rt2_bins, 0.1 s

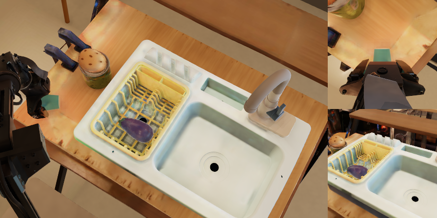R 253 245 2, 8 -12 -99, -83 -56 0, 50. Camera 52 -165 790, 36 20 -91, 48 -87 0

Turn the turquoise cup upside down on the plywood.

0 128 127 127 139 136 129 0
